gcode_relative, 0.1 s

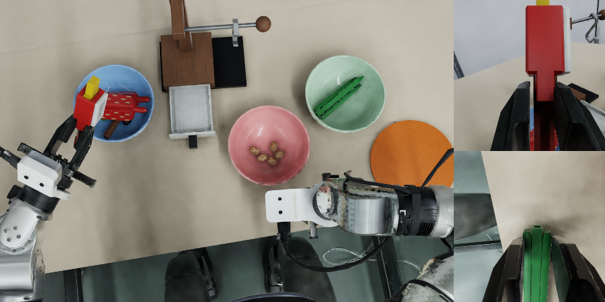R 180 -113 12, 0 14 -99, 100 -10 -2, 22. L 331 200 180, 82 -57 5, -56 -81 -14, 15. Camera 146 27 816, 19 -2 -98, -12 -99 0

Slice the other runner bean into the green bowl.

T1 G91 G1 X0.4 Y0.3 Z0.2 A0.1 B0.3 C0.0 S16.6
T2 G91 G1 X0.0 Y0.0 Z0.0 A0.0 B0.0 C0.0 S0.0
